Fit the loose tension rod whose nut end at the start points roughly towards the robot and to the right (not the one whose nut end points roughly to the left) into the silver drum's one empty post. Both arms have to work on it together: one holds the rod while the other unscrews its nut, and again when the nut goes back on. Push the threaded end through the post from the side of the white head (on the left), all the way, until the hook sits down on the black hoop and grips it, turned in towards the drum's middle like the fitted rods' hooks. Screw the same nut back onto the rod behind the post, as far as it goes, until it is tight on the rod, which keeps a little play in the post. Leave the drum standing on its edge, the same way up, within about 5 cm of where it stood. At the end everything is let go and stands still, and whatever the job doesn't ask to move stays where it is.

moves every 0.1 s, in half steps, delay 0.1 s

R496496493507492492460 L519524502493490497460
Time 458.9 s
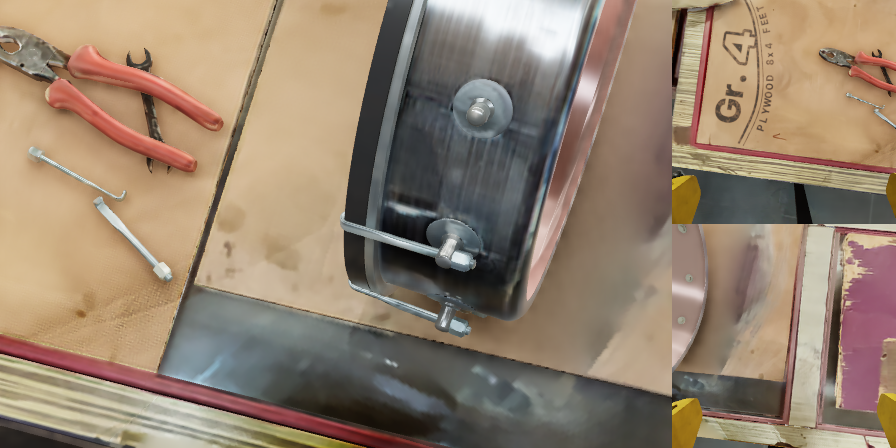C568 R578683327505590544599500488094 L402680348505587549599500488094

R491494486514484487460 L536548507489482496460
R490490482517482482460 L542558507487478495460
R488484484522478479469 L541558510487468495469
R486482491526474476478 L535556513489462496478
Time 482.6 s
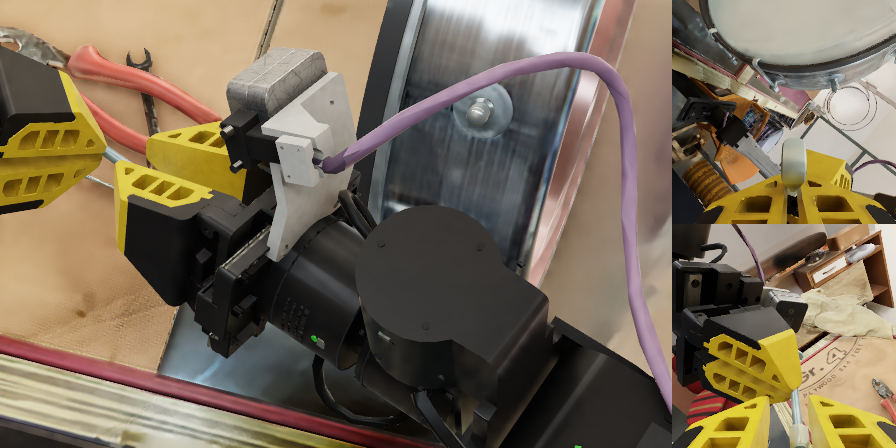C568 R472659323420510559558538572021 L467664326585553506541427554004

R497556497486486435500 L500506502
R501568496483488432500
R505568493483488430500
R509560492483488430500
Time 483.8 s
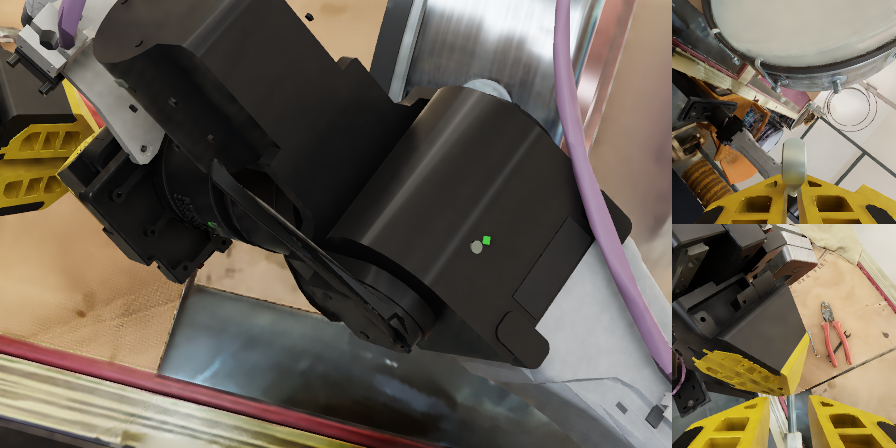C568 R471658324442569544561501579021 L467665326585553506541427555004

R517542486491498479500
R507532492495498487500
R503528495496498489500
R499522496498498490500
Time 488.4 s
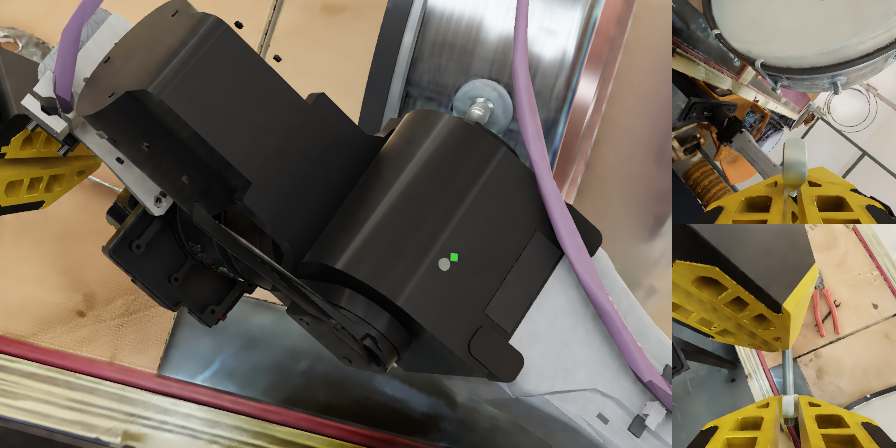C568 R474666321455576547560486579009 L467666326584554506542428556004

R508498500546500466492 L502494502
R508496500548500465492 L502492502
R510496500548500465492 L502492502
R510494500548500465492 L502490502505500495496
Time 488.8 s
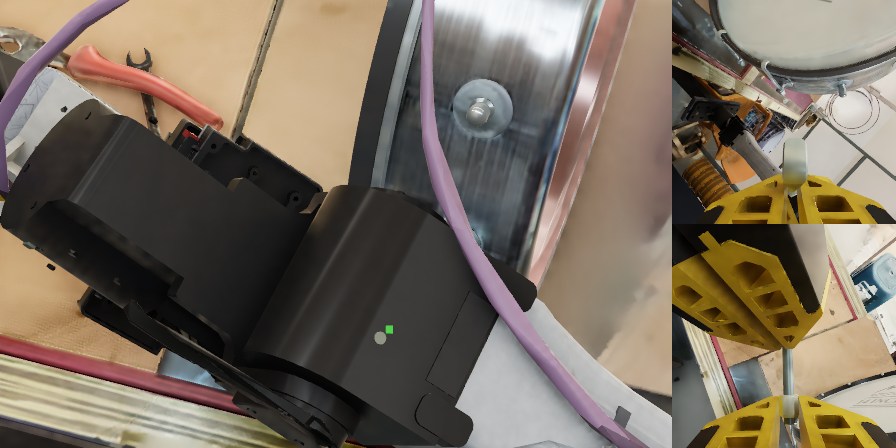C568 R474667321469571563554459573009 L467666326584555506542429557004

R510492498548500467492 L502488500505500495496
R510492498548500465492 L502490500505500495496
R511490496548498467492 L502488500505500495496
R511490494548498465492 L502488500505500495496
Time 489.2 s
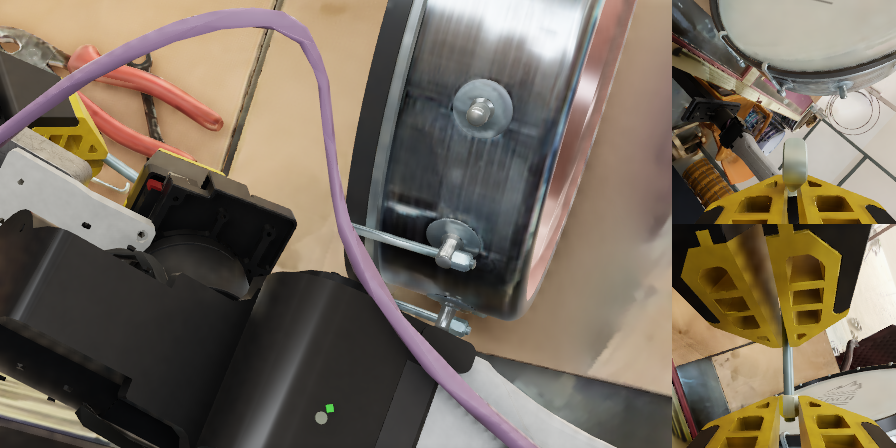C568 R475667321480558579545434560009 L467667326584554506542429556004

R510490492546498466492 L502488498
R510490492546498466492 L500488498
R510492492545498464492 L500490498
R510494492543498462492 L500494498
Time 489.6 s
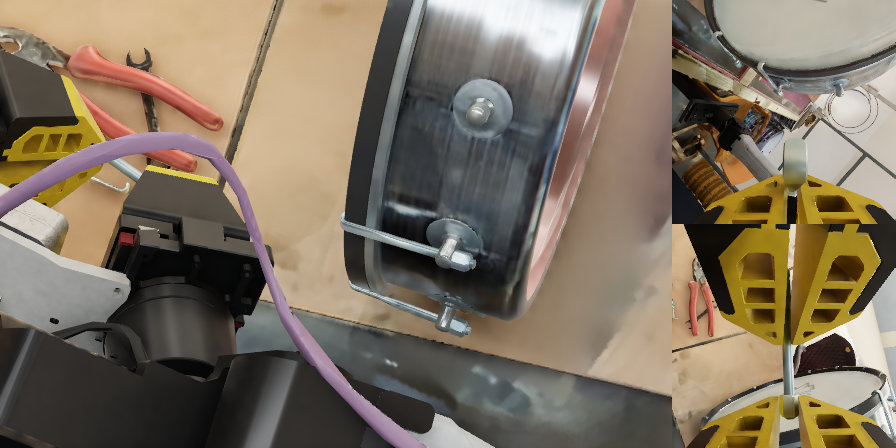C568 R475666321487543589535417545009 L467666326584554506542428555004

R509494492531498471492 L500494500
R507496492516498480492 L500494498
R507498492508498488492 L500496498
R506502490502498491492
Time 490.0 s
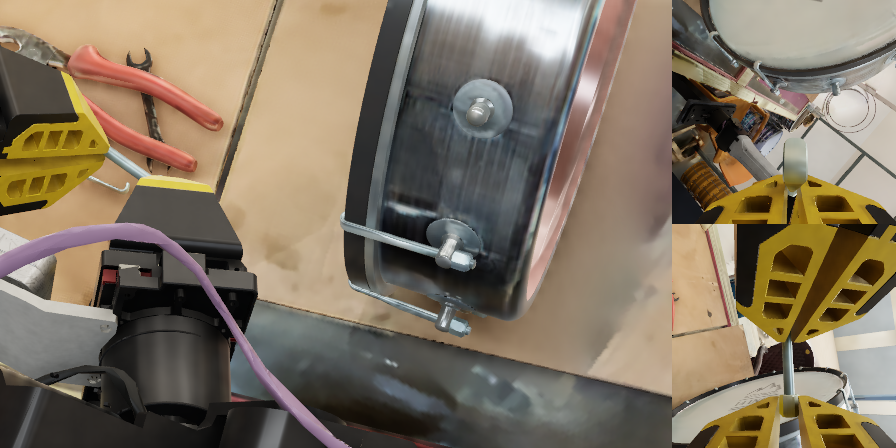C568 R475665321492530595525408531009 L467665326585552508541426554004

R506504489501496494492
R506506489499496494492 L499504496
R504506491499496494492 L499504496
R503508493497498495492 L498504498
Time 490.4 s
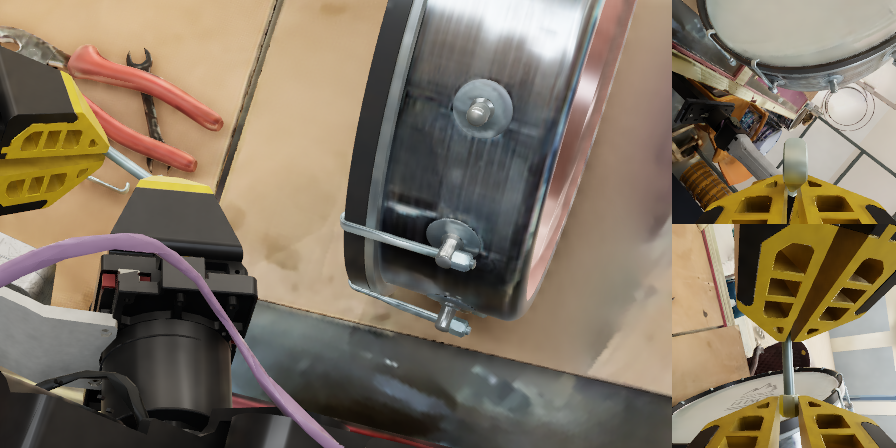C568 R476665320491528595524408530009 L467665326585552507540426554004

R503508495497498495492 L498504500
R503508497 L498504502
R503506497 L499502504
R504504499 L499502504
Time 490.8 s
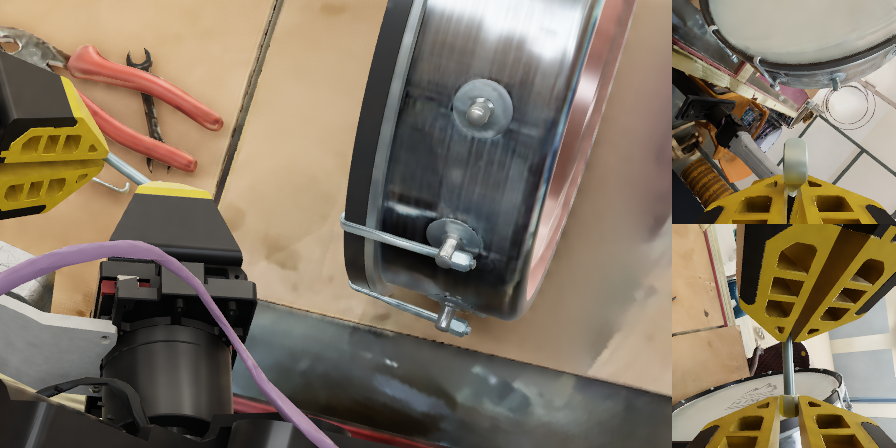C568 R476665320491529595523407530009 L467665325585552506541427555004

R504504499 L499502504
R504502501 L499500504
R504502501 L499500506
R504502501 L499500506
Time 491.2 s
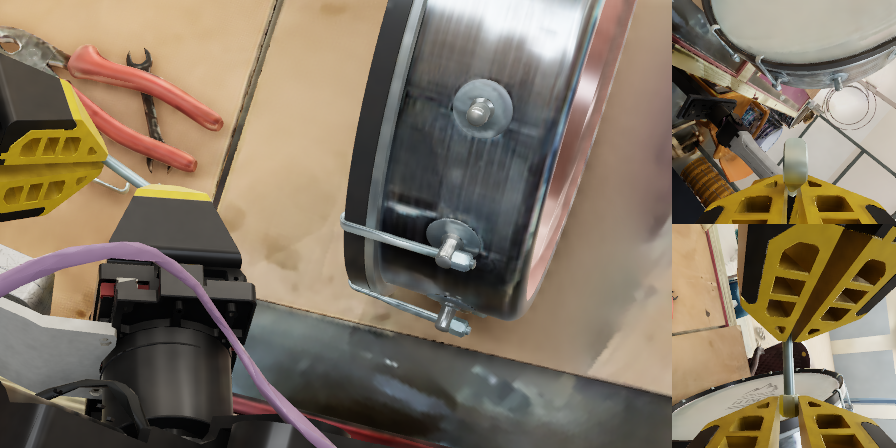C568 R475665320490529595522408531009 L467665325585552506541428556004

R504502501 L499500506
R504502501 L499498506
R504500501 L499498506
L499498506
L499498506
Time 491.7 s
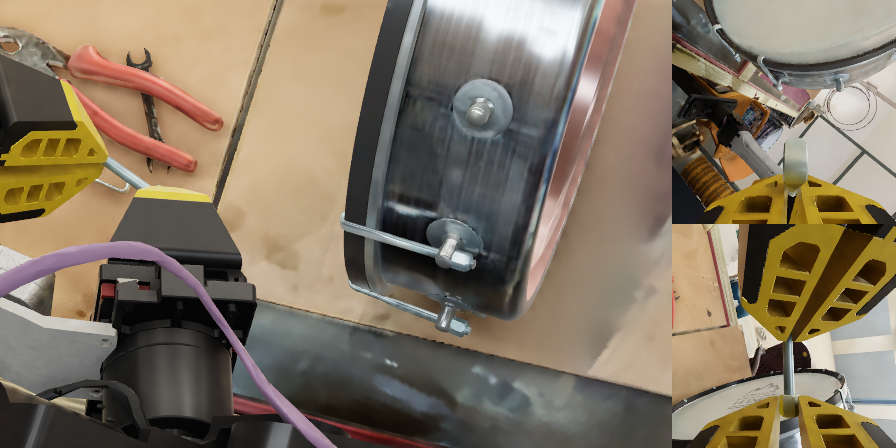C568 R475666320490530595522408531009 L467666325585553505541428556004

L499498506
L501498506
R505498503 L496500511505496503496
R507494503502502498492 L493502516505494503496
R509492504503504497492 L492504520505492505496
R509492504501498494492 L492504520505492505496
R511492504498492490492 L492504520505492505496
R511492504504494499492 L492504520505492505496
R511490502513496512492 L492502518505492505496
R511490502512510510492 L492502518505492505496
R502484502510522508492 L493502514505494503496
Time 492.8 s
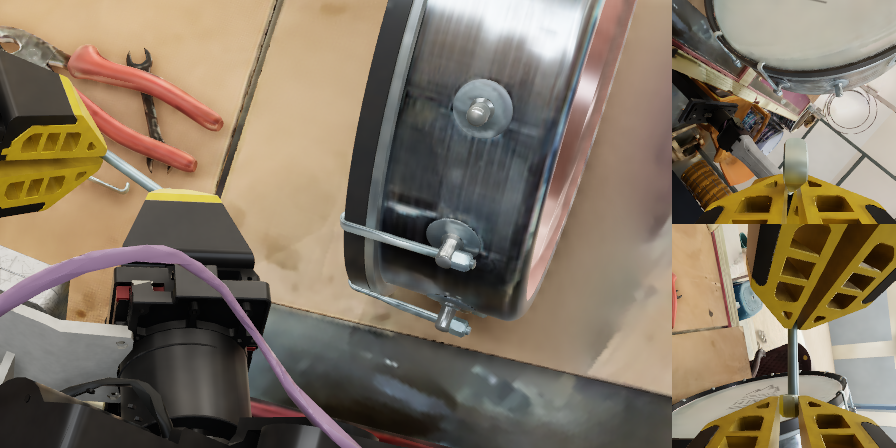C568 R478668319489531594518407532009 L466665327584553510540426554004

R487462507506522509492 L498520492493500506496
R491458508500518502492 L500530482485504507496
R506464509506508507492 L500530480485504507496
R510466510512500516492 L498528482485504507496
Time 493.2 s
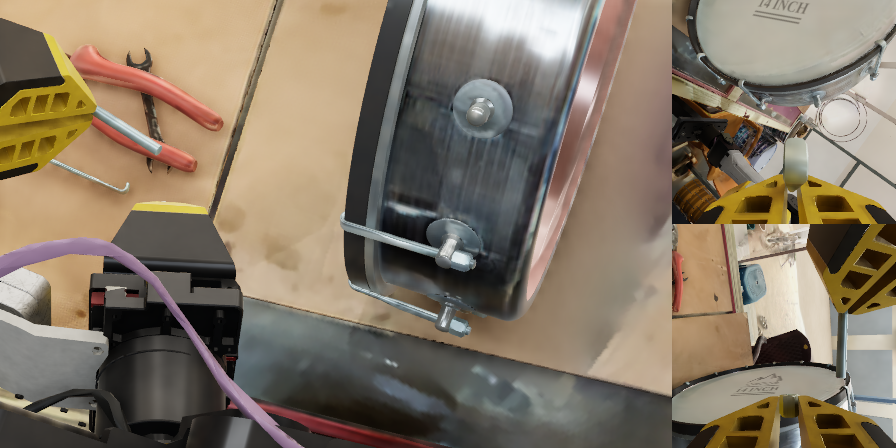C568 R476668319495535594513407535009 L466663330584552515538424552004

R506472511514500519492 L499522486489502504496
R498456511516502525492 L500512490492502502496
R488444513515504532492 L501506496
R490448512514504528492
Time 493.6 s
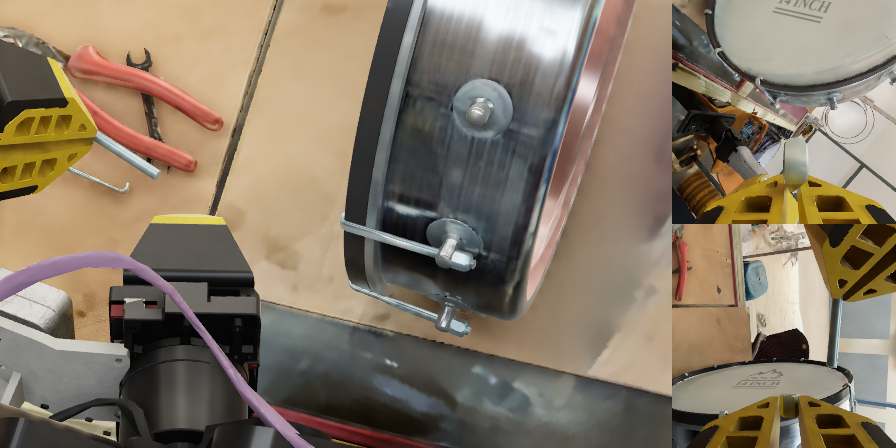C568 R478671318494535593510407536009 L465667329583555511541428556004

R495450513514506526492 L502496498
R495450513514506526492 L502496500
R496454511513506524492 L502496500
R496460509511504522492 L502496500
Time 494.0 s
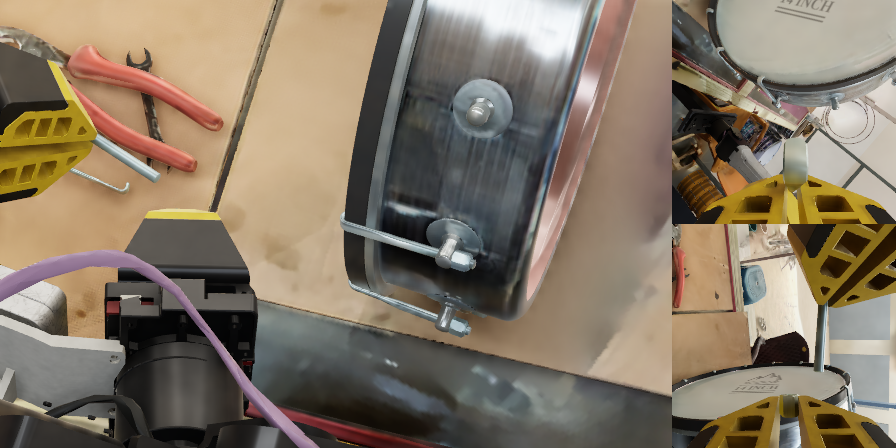C568 R477669319493533594513407534009 L465666328583555511541428556004

R495468507510504518492 L502496500
R495480505507504513492
R495490505504502507492
R495498503
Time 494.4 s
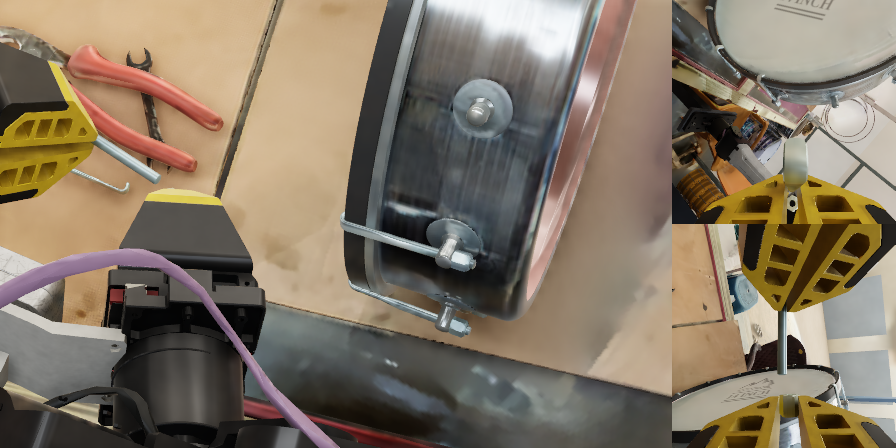C568 R477665319492529595520407530009 L465666328583555511540428556004

R495502503
R496504501
R498506500
R498506500
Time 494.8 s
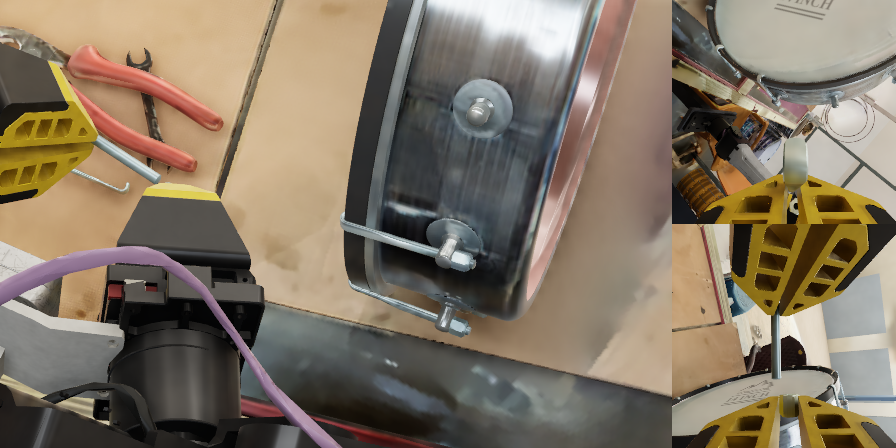C568 R477664319492528596522407529009 L466666328583555511540428556004

R498506500
R498506500
R498504500
R498504498
R498504498
R526504509497492497492 L522496508500490502496
R553506517497484495492 L542494515501482504496
R576502520497478495492 L556494523501472506496
R582482519498472500492 L557492539503462505496
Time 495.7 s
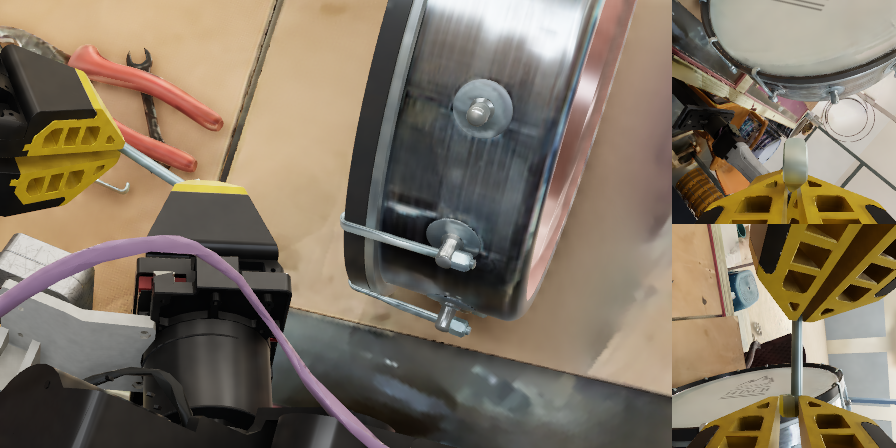C568 R485668322491531595515406532009 L472666326582556511540429557004

R571474517499468504492 L556490549503456505496
R561484518498466500492 L555486554505454505496
R553500517498464498492 L559488557505454503496
R550510514495464497492 L561492554505456503496
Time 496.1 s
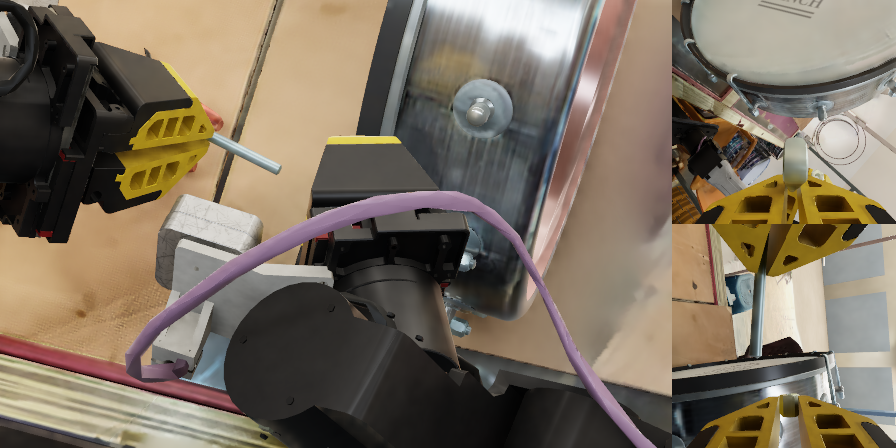C568 R499665326483531593514407534009 L481666329578558521535430562004

R545512511497466497492 L558498553505458503496
R521504502498470498492 L539496547505466503496
R510508498500474500492 L529498541506472501496
R505514497500478502492 L524500534506480499496
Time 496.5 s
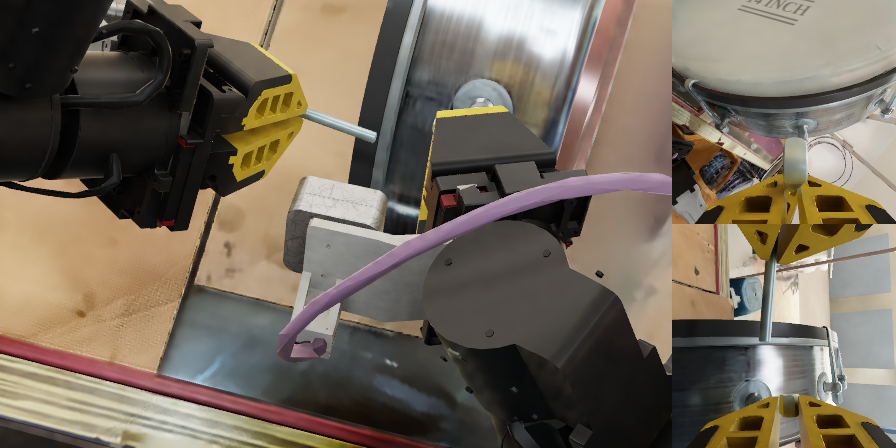C568 R511666329475534591508407537009 L492667332573560531529431566004

R512520497500484502492 L525502529506484499496
R514510499501488504492 L526504525506488499496
R508500498503488505492 L525504523506490501496
R503500497503488505492 L519500521506490501496
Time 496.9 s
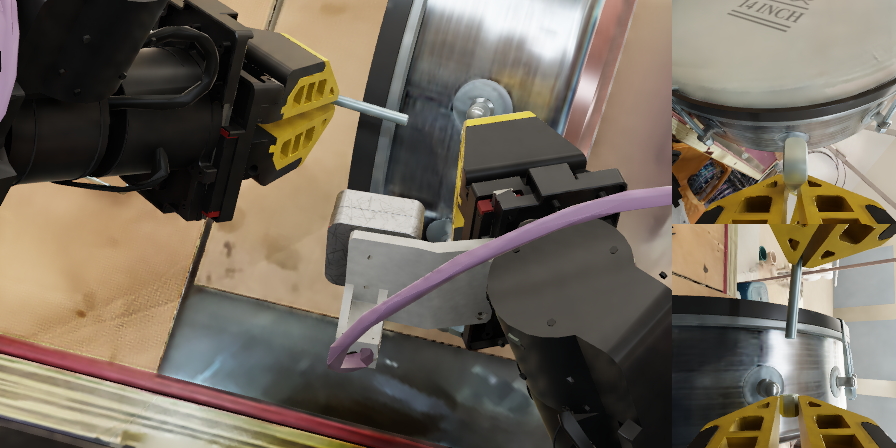C568 R515670330473536589506408538009 L496669334572560535526431567004

R502502498501490504492 L517500521506490499496
R502502498501490504492 L514498519506492499496
R504502499501490504492 L514498519504492499496
R503504497503492503492 L514502519504492501496
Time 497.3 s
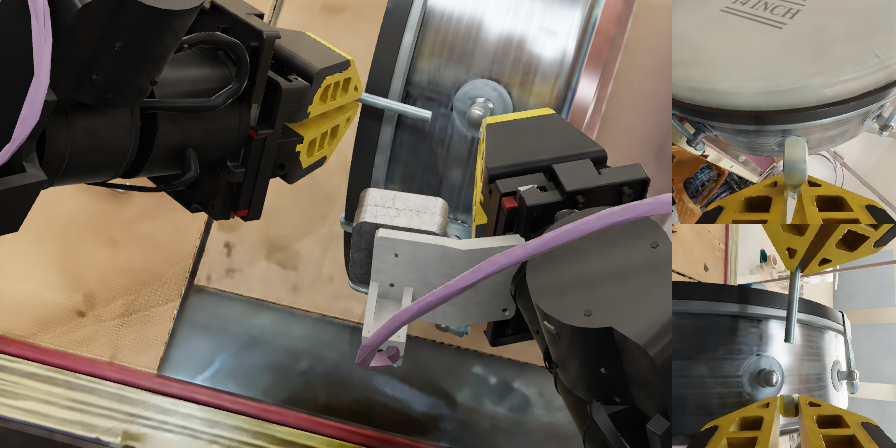C568 R517671331471536589506408539009 L499670335572560536525430567004

R499502496503492503492 L510500516504492501496
R492498493503492505492 L505496515504494501496
R491496496503492505492 L501492514506494499496
R491494496503494505492 L499494515504494499496
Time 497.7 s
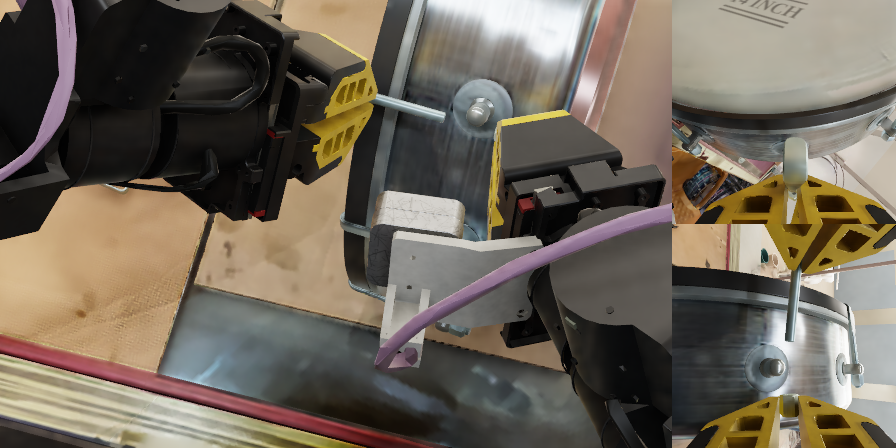C568 R519671330471536589505408539009 L500670335571560536525430567004

R491496498503494503492 L499496515504494501496
R491496498503494503492 L499498515504494501496
R493496497503496503492 L499498513504494501496
R495496497 L500498510
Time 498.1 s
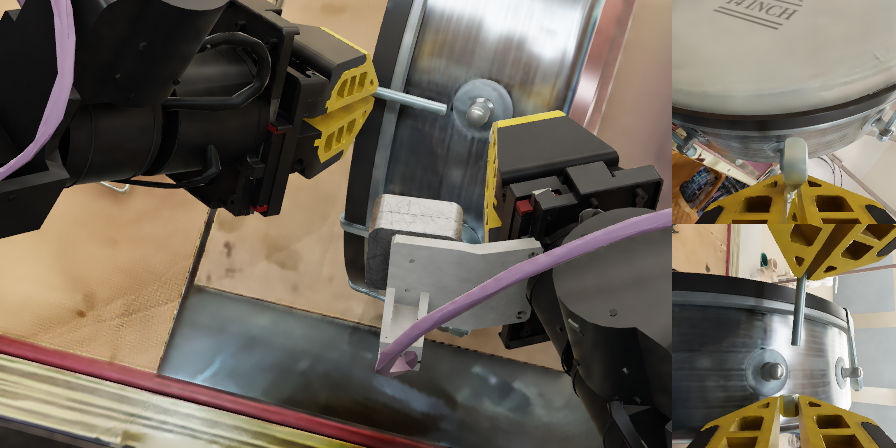C568 R518671330469535588505408538009 L500670336571560538524429567004

R498496498 L499498506
hold
hold
hold
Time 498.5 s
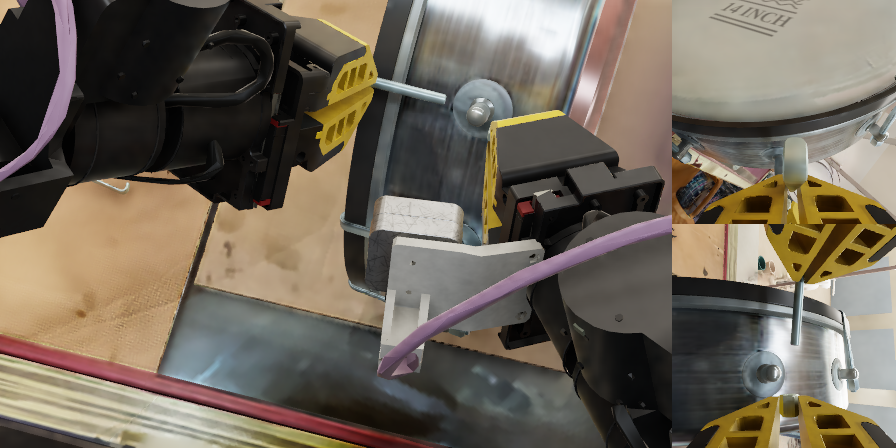C568 R518670330468534589506407537009 L500670337570560540523429566004

hold
R505508503498504500492 L503512503500506500496
R511514504498508500492 L504522509500508500496
R511516504498508500492 L506526507500510500496
R510516508500506502492 L505532503498508502496
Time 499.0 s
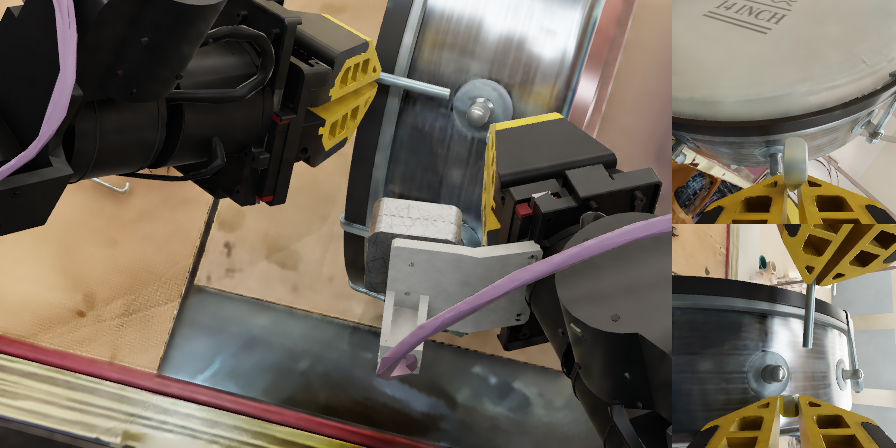C568 R518673330469535588505408539009 L501670338571558539522428566004

R509512512500506502492 L506530499498508502496
R510510516503506503492 L505526497498508502496
R505504513 L505524495498506502496
R501504512 L507522494499506504496
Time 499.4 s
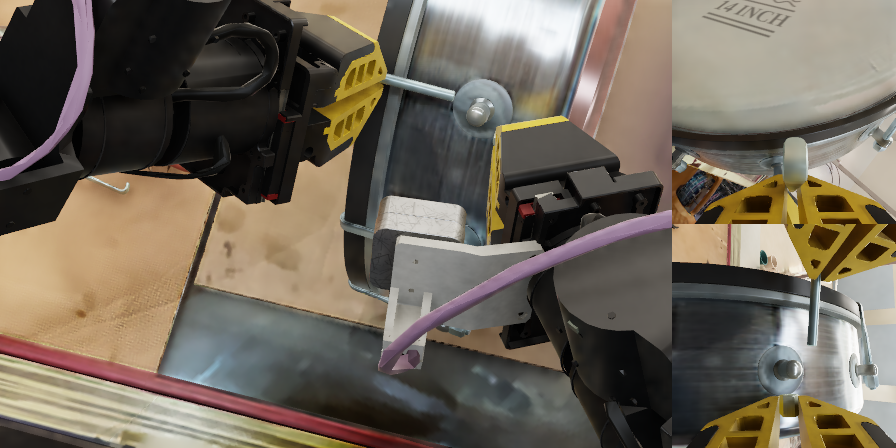C568 R519675332471535589507408538009 L502672339572558538523428565004

R498500509 L510520492499504504496
R500500508 L510520492497504505496
R499502506 L510520492497504505496
R499504506 L512514491
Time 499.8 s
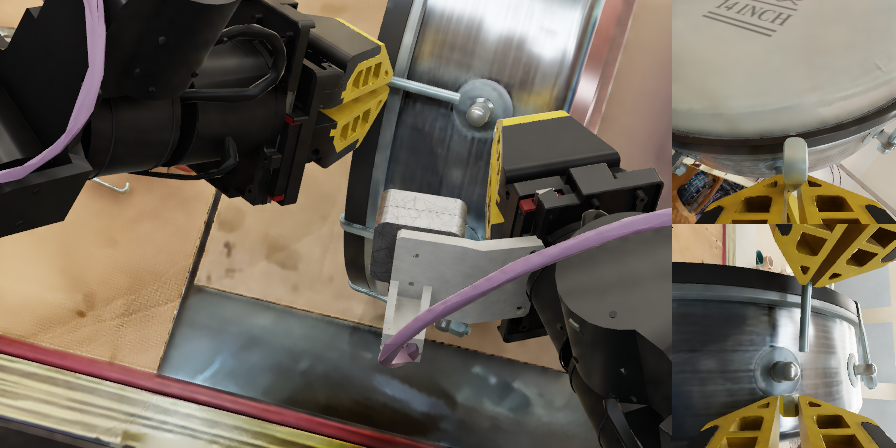C568 R519674332471533590508407537009 L503673339572559538524428566004

R499506506 L509510492
R499506506 L505506495
R501506504 L502502498
R500504502
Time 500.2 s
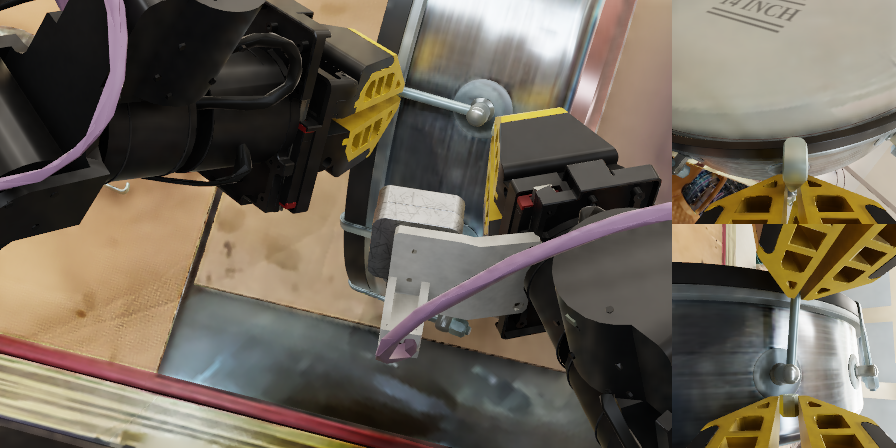C568 R519675333471533590508407537009 L504674338572559537525429566004

hold
L499504496
L499506496
L500506498
L498506498
L498506498
L498504498
L498506498
L498504498
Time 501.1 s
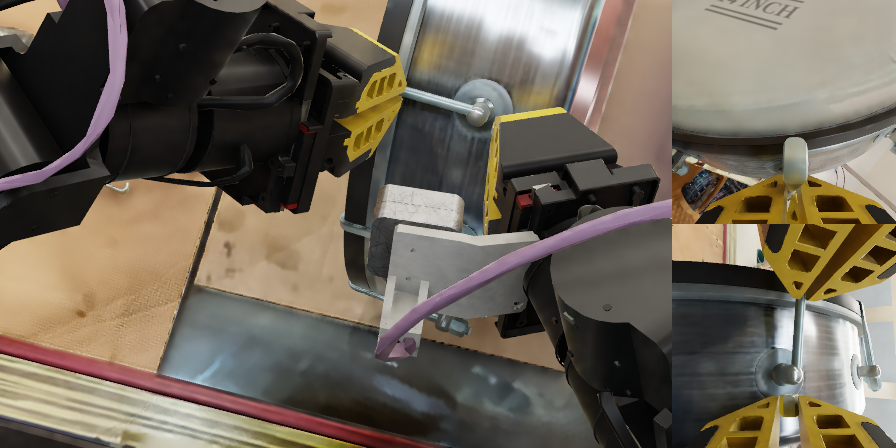C568 R519675333471534590508407537009 L504674338572559537525429566004

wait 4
L502502498
L503502497
L507502496
L510504498
L514504499
L516504501
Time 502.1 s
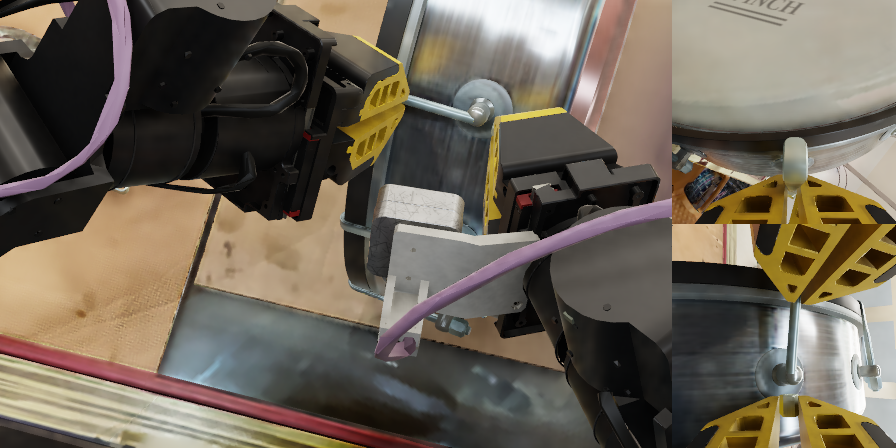C568 R519675333471534590508408537009 L504674337571560536526429566004

L515502501
L512496499
L510492498
L510490498
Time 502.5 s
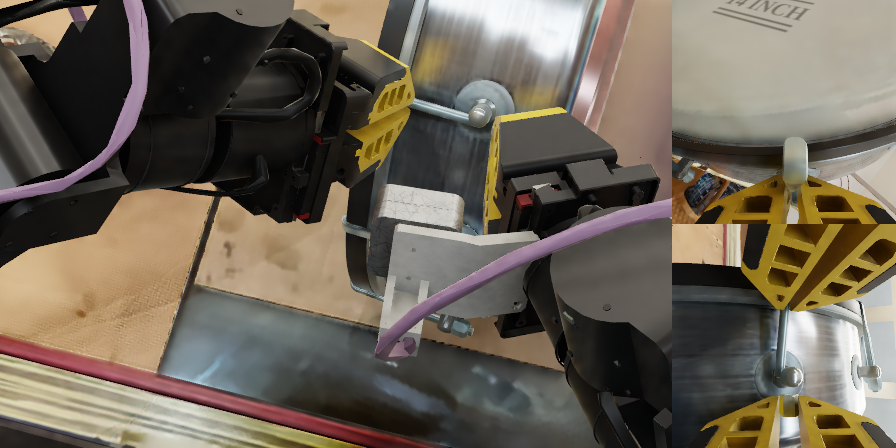C568 R519675333471534590508408537009 L505676337570561537526430566004

L510490498
L510490498
L510490498
L508490498
L506490499
L504492499
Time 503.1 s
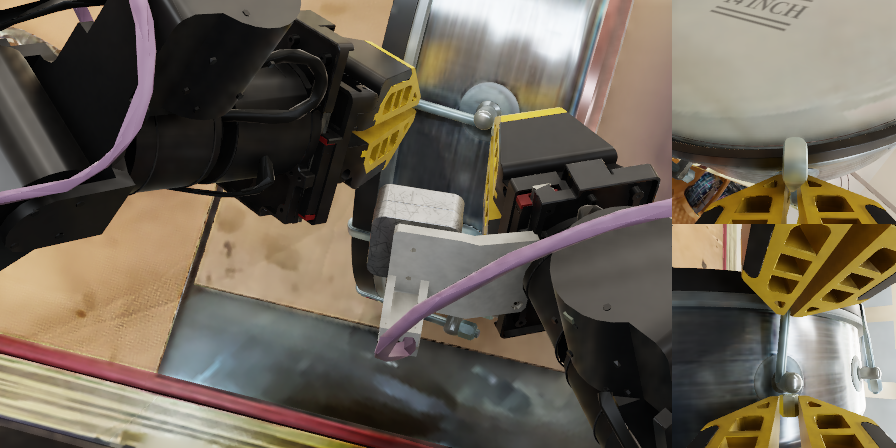C568 R519675333471534590508408537009 L506676337570561537526430566004

L502492500
L502494500
L502494500
L502494500
L502496500
hold
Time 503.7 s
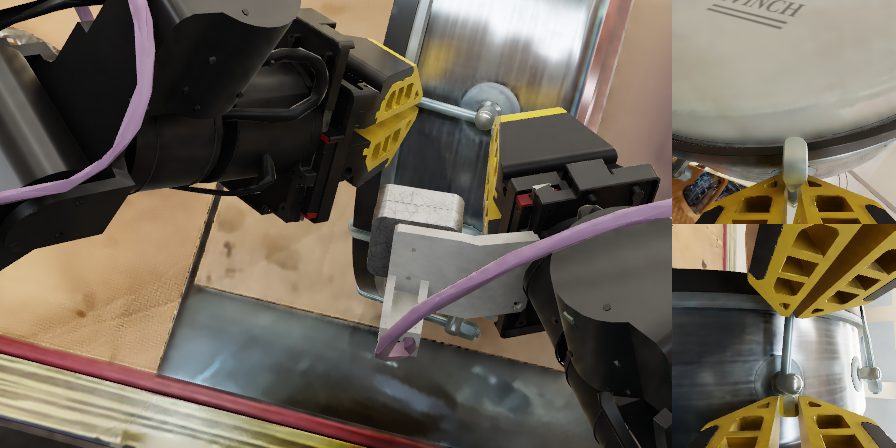C568 R519675333471534590508408537009 L506675337571560537526429566004

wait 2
L496494499
L490492500
L490492500
L494492499
L495492497
L500492498
L502494498
L503498497
L505502497
L504502499
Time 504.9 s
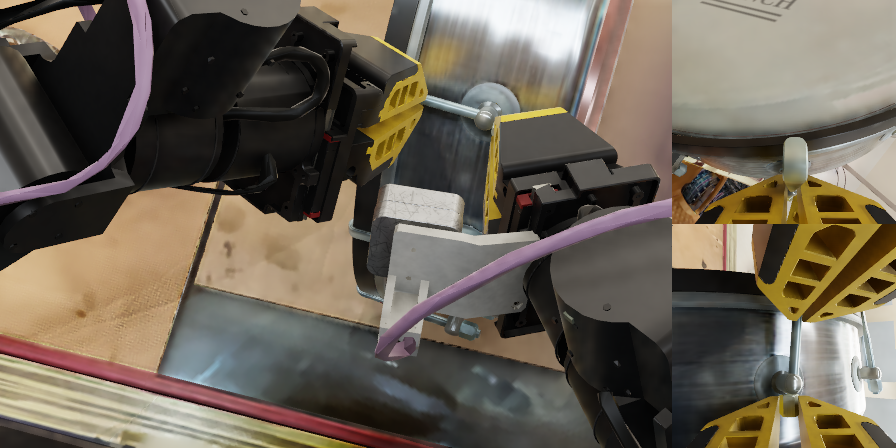C568 R519675333471534590508408537009 L507674337572559537525429566004

hold
hold
hold
hold
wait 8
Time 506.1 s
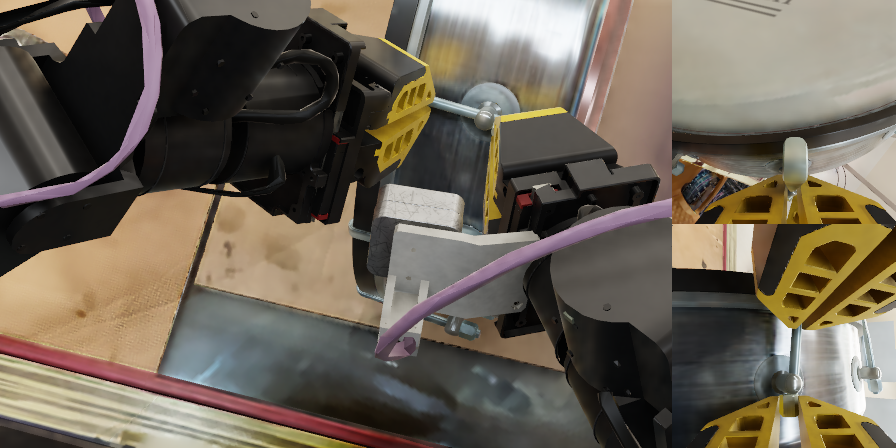C568 R519675333471534590508408537009 L508674337572559537525429566004

R508498498500498498492 L498504500500502498496
R513498495 L500504500499502494496
R519498494500496498492 L500504500499504494496
R516498490 L502506498498504492496
R510502490 L500506500497510488496
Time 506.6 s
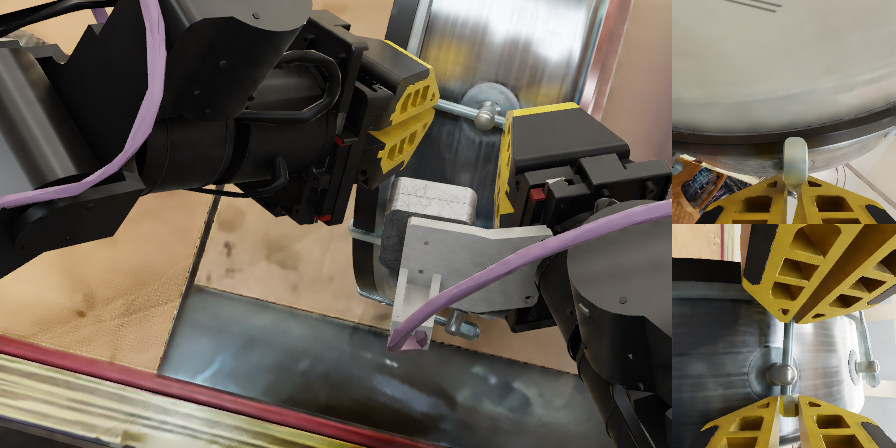C568 R521674334471533590509407537009 L508674336573559536525429566004

R502506489497494497492 L498506502494514483496
R500510492497496495492 L497504505494516481496
R501510494497498495492 L500504502493518479496
R501508494 L504502499497514484496
